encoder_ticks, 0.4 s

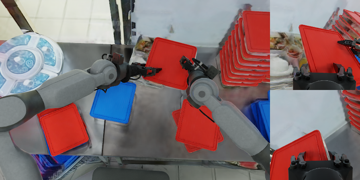R joints 28 33 -54 100 140 -2 58, 691 -236 336, 79 5 -61, -32 -83 -47, 63. L joints -54 -66 97 -83 -145 16 -1, 648 -85 332, 48 -68 -55, -50 -73 47, 69. Camera 117 -35 1261, 41 3 -91, 7 -100 0
2367,2425,1433,3183,3644,2023,2705,63,1435,1299,3148,1102,402,2227,2032,69

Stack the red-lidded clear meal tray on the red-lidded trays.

2362,2384,1437,3231,3651,2011,2683,52,1432,1282,3133,1058,387,2191,2002,54
